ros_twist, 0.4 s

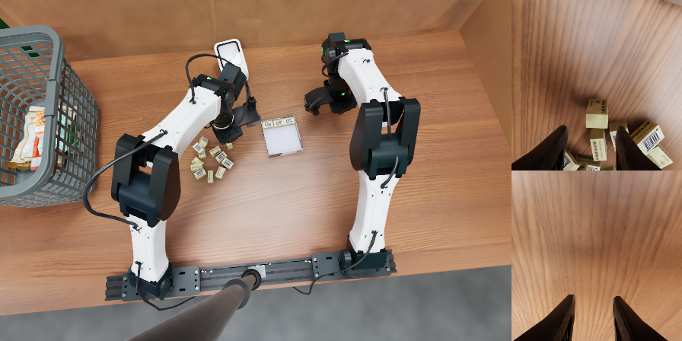R 446 -295 68, 2 -27 -96, 100 10 -1, 27. L 388 45 71, 7 -5 -100, -93 -36 -4, 35. Camera 20 -10 824, 32 -2 -95, -9 -100 -1

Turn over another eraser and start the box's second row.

right_twist: {linear: {x: 0.000, y: 0.000, z: 0.000}, angular: {x: 0.00, y: 0.00, z: 0.00}}
right_gripper: {position: 0.027}
left_twist: {linear: {x: 0.001, y: -0.001, z: -0.004}, angular: {x: 0.03, y: 0.01, z: -0.01}}
left_gripper: {position: 0.035}
